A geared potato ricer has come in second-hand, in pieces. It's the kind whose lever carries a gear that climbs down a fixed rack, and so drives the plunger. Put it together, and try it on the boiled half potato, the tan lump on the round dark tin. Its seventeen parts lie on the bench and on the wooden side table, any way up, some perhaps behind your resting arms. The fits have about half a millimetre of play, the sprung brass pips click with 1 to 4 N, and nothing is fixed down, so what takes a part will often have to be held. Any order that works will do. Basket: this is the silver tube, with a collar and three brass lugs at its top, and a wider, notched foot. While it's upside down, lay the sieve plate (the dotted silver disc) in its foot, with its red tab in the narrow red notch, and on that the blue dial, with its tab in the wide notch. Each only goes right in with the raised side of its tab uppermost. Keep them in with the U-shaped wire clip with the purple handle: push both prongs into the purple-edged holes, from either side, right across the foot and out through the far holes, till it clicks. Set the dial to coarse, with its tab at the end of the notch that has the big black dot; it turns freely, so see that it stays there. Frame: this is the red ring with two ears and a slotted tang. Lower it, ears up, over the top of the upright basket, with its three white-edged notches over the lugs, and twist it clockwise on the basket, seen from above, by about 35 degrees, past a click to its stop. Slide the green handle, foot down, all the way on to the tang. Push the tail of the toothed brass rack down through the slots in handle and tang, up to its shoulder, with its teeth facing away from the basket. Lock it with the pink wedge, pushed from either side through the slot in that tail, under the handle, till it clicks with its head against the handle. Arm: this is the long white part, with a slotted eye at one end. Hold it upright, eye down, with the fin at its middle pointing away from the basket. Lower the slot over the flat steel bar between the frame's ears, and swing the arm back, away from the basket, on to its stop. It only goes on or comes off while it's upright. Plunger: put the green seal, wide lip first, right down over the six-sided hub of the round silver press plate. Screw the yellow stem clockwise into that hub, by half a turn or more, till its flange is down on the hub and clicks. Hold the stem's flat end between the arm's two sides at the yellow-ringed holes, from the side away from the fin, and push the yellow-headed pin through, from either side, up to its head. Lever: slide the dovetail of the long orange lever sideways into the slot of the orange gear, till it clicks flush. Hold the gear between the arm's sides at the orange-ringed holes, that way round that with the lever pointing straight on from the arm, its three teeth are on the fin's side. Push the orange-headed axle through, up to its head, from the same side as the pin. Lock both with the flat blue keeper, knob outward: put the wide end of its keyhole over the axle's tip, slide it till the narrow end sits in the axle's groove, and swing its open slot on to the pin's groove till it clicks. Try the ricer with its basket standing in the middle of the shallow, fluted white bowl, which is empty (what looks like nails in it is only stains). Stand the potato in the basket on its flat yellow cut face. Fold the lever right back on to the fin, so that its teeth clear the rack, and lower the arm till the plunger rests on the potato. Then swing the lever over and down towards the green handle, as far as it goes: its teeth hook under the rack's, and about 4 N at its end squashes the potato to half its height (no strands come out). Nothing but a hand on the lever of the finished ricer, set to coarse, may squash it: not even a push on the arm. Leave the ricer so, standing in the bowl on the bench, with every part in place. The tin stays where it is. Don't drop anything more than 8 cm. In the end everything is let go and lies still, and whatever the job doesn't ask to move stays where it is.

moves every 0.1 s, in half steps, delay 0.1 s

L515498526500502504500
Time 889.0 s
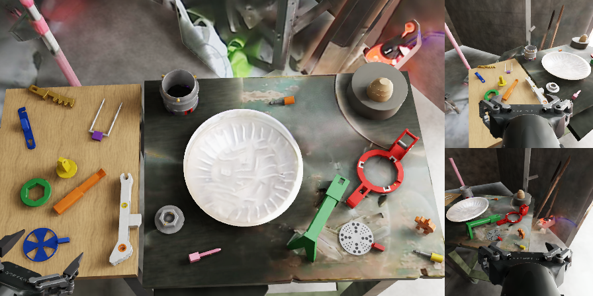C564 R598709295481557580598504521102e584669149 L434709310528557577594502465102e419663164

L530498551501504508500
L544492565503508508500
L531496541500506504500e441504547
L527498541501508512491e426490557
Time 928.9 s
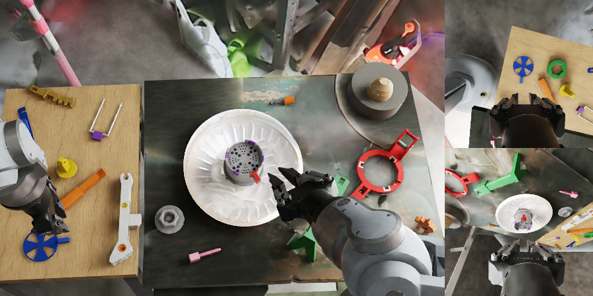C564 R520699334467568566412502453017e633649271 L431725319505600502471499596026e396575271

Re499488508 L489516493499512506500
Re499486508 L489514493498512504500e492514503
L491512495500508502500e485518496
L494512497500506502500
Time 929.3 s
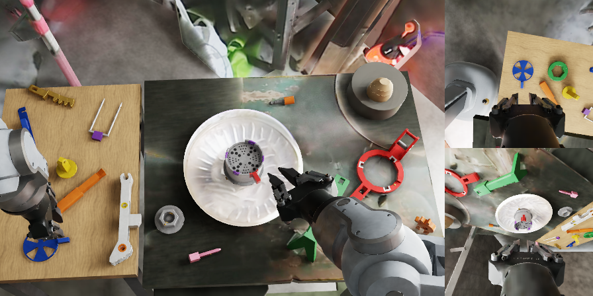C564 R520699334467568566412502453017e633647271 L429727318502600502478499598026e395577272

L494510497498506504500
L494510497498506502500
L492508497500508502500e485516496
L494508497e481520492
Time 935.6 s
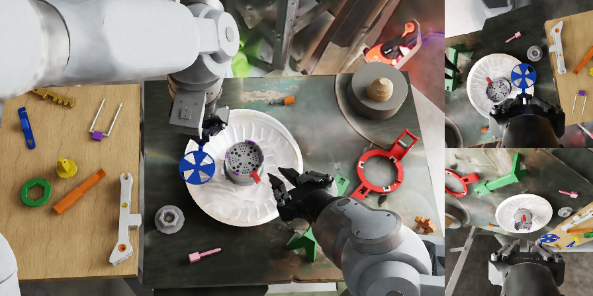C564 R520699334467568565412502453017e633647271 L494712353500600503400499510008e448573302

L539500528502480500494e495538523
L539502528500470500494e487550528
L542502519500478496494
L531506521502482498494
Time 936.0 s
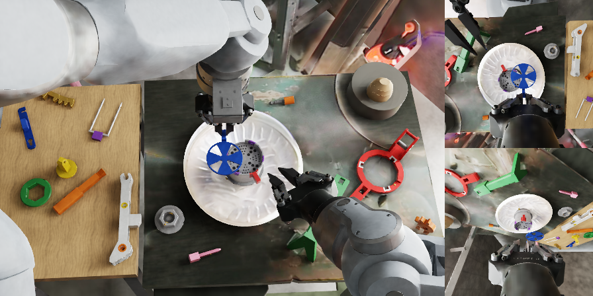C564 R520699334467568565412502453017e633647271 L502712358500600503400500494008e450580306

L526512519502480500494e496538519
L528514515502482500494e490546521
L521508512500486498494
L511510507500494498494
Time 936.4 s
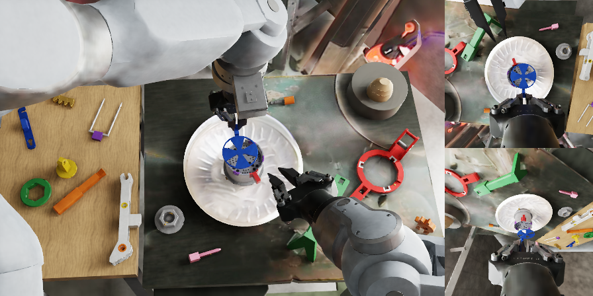C564 R520699334467568565412502453017e633647271 L506714361499600503402500482008e450586309

L503514506
L500516500e479530510
L500514500e475534511
L504512498
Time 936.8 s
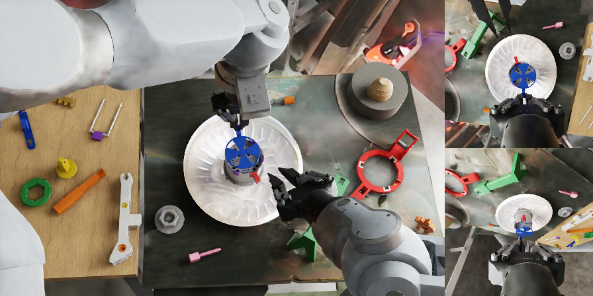C564 R520699334467568565412502453017e633647271 L506717361499600504402500481008e449590311

L504510500
L500512502
L500508502e485522506
L500504502e484520504
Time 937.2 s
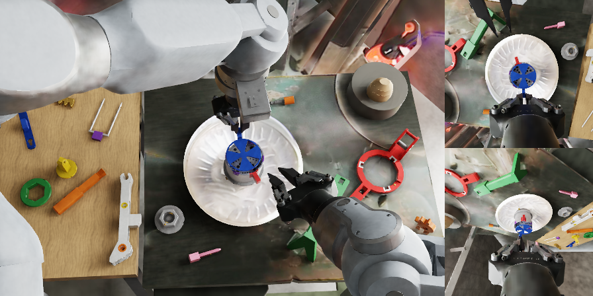C564 R520699334467568565412502453017e633647271 L506719361499600504402500482008e448593311

hold
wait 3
L500504500
L502506502
L504508502
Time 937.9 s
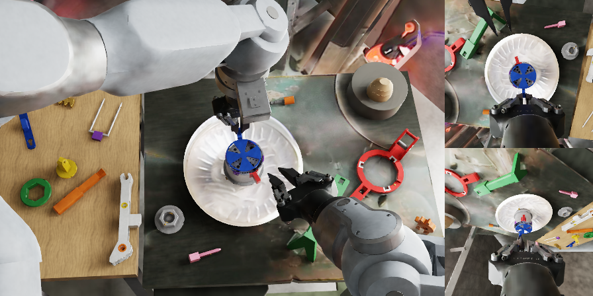C564 R520699334467568565412502453017e633647271 L506720361500600504402500481008e446595312

L506508501
L504510500e491522505
L502510500e487526506
L502512500
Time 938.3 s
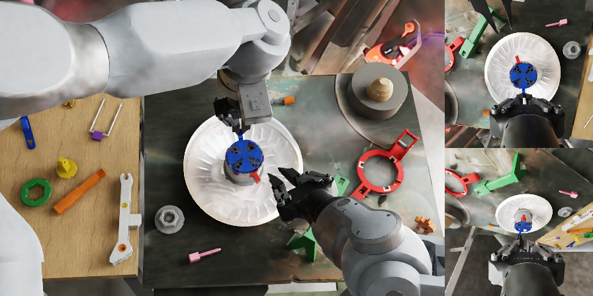C564 R520699334467568565412502453017e633647271 L507722362499600504402500481008e446598313

L502510502
L500512500
L502512500
L504508500500510502494e492520503
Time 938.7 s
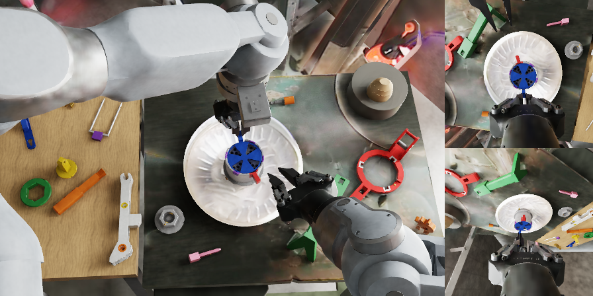C564 R520699334467568565412502453017e633647271 L507724362500600504402501481008e445601313

L508504501502520502494e492522503
L508500499500512498494
L504500498
L502500496
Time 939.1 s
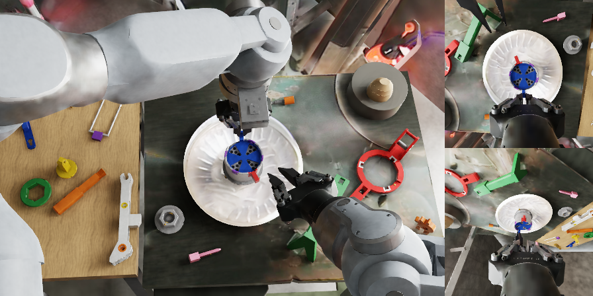C564 R520699334467568565412502453017e634647270 L508724362499600505401500489008e444603314

L504500498
hold
L502500498
L502500498
L502500496
L502500496
L502500498
L504500498
L504500498
hold
R516504502489506511509 L502500498500502500514
R531508504481512524509 L502500498500502500511
R546506515479516529507 L502480496500500500509
R546510513479516529500 L504460496
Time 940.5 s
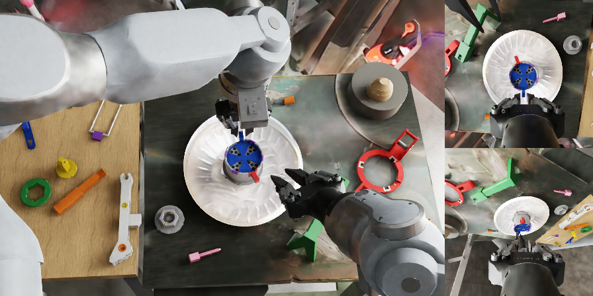C564 R524700333460570559410484458025e639645264 L508723362499600504401500489017e443602313

R546508515479516527510 L496446500502490500500e473486493
R544510515477516527509 L488446499502480498500e465490490
R542510517477516527515 L482466498502470496500
R542512517475516525511 L478482499502466496500
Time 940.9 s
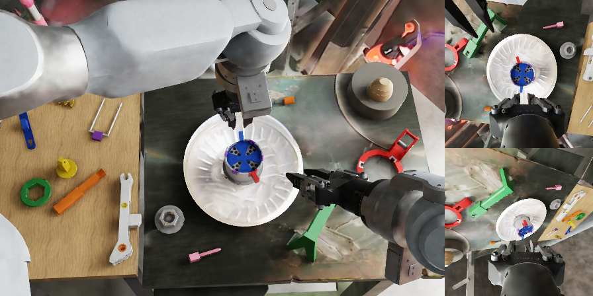C564 R531702335451571552413460472036e645643253 L506714362500600506403502475017e438600312

R538512518474516523507 L472494499502464498505
R536510518474516523500e509504473 L470494501502462498505
R534514516473516523509e505508477 L470494499502462496500e463510490
R532514516473516523509 L466494500504462496500e458512489
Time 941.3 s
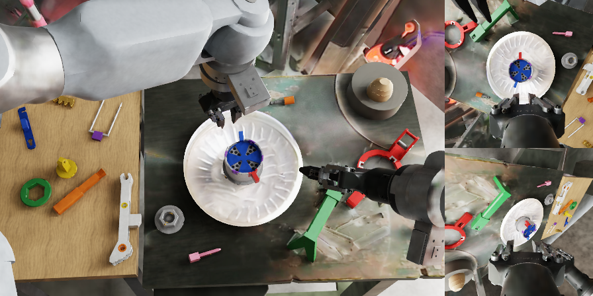C564 R537704337444571543420441491045e647642248 L500712363501600507414504450022e433600310

R528514517472516521516 L468498498502464496500
R524514517472514519511 L467500496500464496500
R520514518472514519507 L466500500502462496500
R516514518470514520500 L464502500502462496500
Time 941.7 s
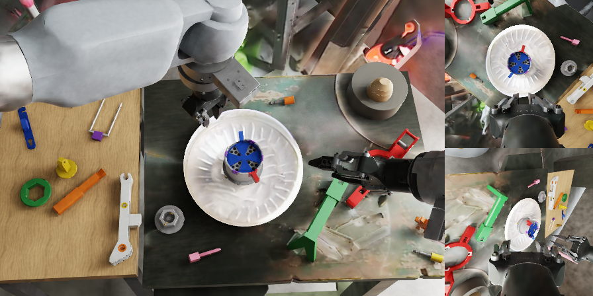C564 R540707339436569534430430512060e647643247 L492712363501600509431507428022e425601308

R512516519468514518510 L464502498501464494500
R510518521470514516509 L462502500501464494500
R505516522470514516515 L460504499502462496506
R502518518468514516511 L464504500502462496506e462522484
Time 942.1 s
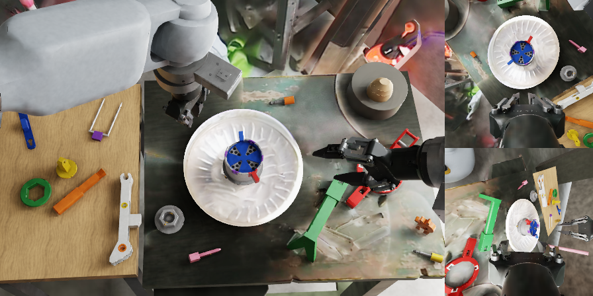C564 R541709341430567525442427535071e645645251 L484712364502599511454510412023e417603305

R496520519467512514508 L462506500501464494507e460522483
R494520519465512514500 L460508499501464494500
R490518519465512514500 L460508499501462494500
R490522519465512512500 L462508498501462494500
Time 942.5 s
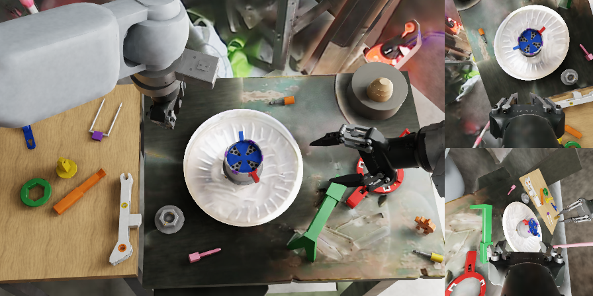C564 R539712344424564515454432557078e641647258 L476714364503599513480513403030e411605301

R484522518465512510500 L460510501501462494500
R482522520465512508500 L460510501499464494500
R478520519465510508500e460532541 L452508506502464496500
R476520521465510508500e456536539 L451508508502462498500e519430492
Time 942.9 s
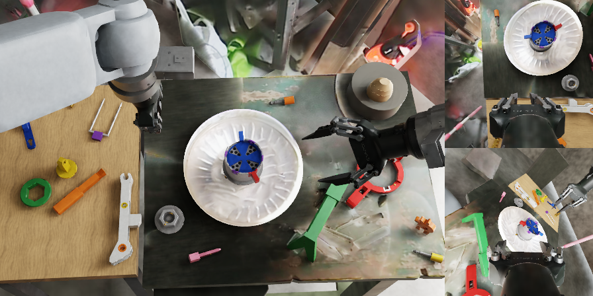C564 R535716346421561504463447576078e635651266 L469716365506599514509513401030e408600298

R472520521463512510500 L448510504502462498500e515444490
R472520521463512508500 L452512506502464496500
R470522520462510506500 L454514503501464494500
R468522520462508504500 L454514503501464494500e501478490
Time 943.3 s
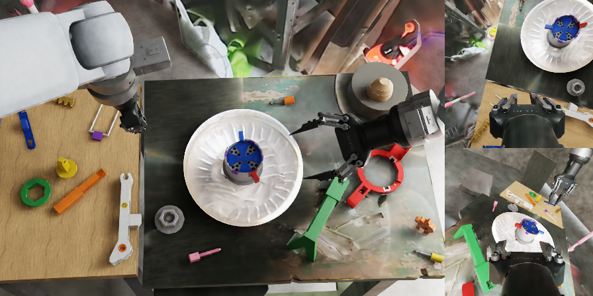C564 R529719349417555494472467590078e626656274 L460718365506599515536512408030e409592296

R466520520462508502500 L454512503502464496500e501480492
R466520522462510502500 L456512505502464496500
R453528515468508502500 L460514503499464494500
R443536509472506501500 L460518503499464492500e491500493
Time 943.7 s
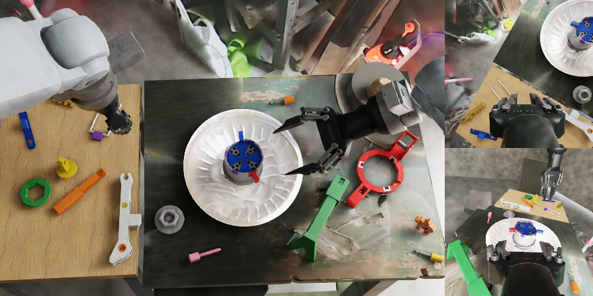C564 R521723353415551486478491597078e615660282 L452721366506598517560510421030e408590294

R458526501484502502500 L472512501500476496500e506490499
R486514500494500501500 L470508503502476498500
R504504502 L473510507501468494500
L466518502499464492500
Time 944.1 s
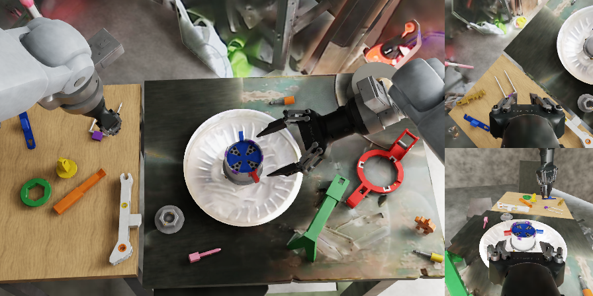C564 R516726353415549483479498598078e608661286 L446723367506598519576507435030e407590294

Re505486505 L466518502499464492500e500496498
Re505484507 L480510502502478496500e519478506
R502504500 L476506505502482500500
R502504500 L482508502500478496500
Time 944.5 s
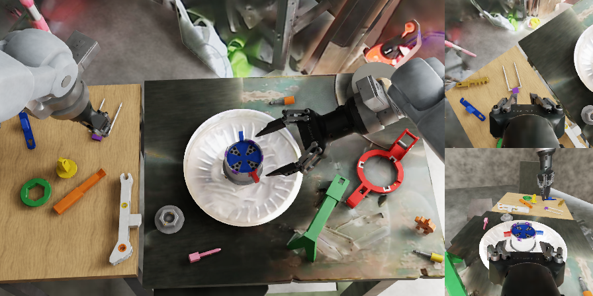C564 R516726353414549482479498598078e608660287 L442726367507598520587504451030e406590293

L480510500499478494500
L488508501500488498500e523480509
L492504503502490498500e536472514
Re505486505 L488502503502488500500
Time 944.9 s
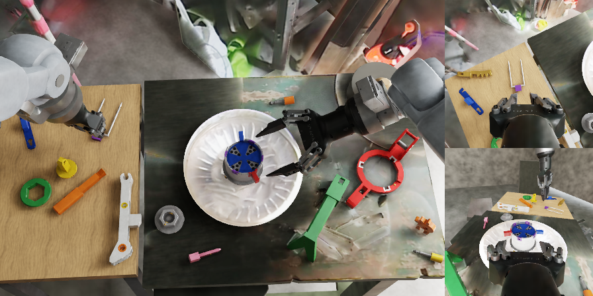C564 R516726353414549482479498598078e608659287 L440728368508598521592501462030e407590293

Re505484505 L484506500500486498500
R504502500 L490508499500486496500
L488508501500484496500e519488508
L492504501500490498500e530482513
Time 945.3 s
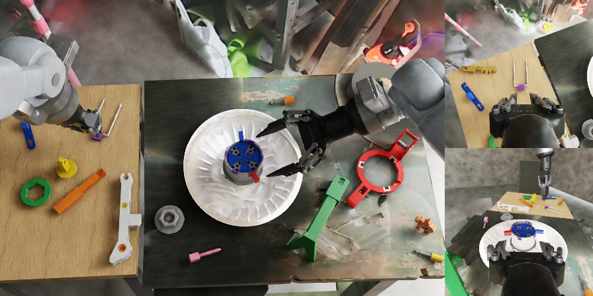C564 R516726353415549482479498598078e609658288 L437730367508597521596498473030e409588294

L492498503
L496498502
hold
hold
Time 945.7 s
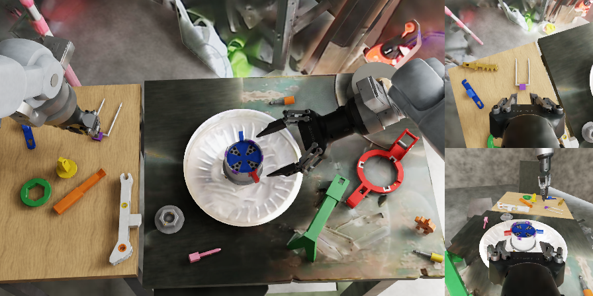C564 R516726353414549482479498598078e608658288 L436730367507597521596499473030e412587296

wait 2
R488512499 L501516506
R478520499 L501528510
R477522495500500498500 L501528506502500500500
R481518494 L501522508
R483514496 L502522504e524506517
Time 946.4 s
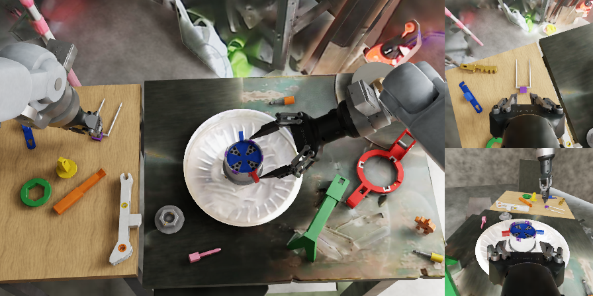C564 R512729353415549483479497598078e606659288 L437734369507597523596499473030e414589298

R481514494 L500520502e528504519
R490512497 L498512502
R494510497 L496512500
R492510497 L500512502
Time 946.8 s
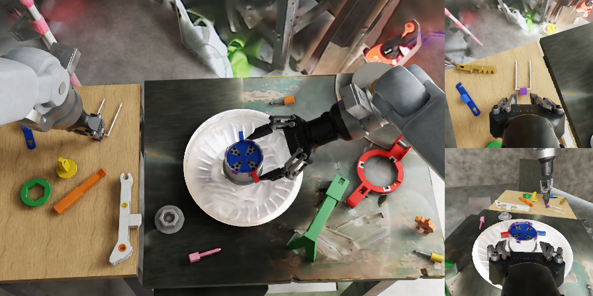C564 R510730353415549483479497598078e605660289 L437737370507597523596499473030e417590300

R489510495 L502514502
R489508495e495494507 L502512502e518502512
R492508497e497492506 L502510500e519500512
R494508499 L498510500
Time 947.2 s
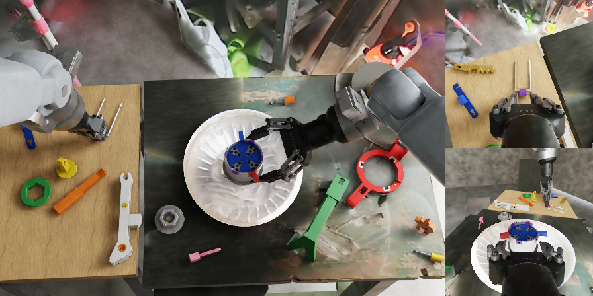C564 R508732352415549483479498598078e604660289 L437739370508597523596499473030e419591302

R496504500 L498508498
L500504498
R498502500500502500460 L500502500500500498470
R498502500500502500460 L500502500500500498470
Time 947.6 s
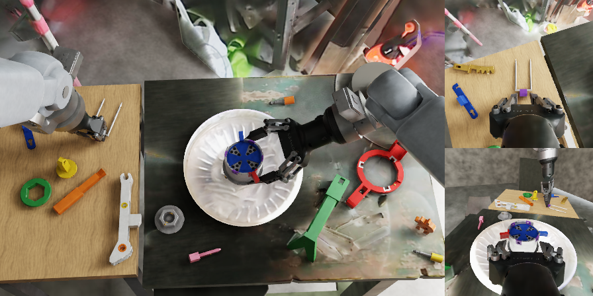C564 R507732352415549483479497598069e604659290 L438739370508597522596498473021e420591302

R500502496498500498460 L498502498500500500480
R502502496498498498460 L498502498500500500484
R502502498500498498460 L498502498498500500484
R500502498500500500460 L498502496498500500484
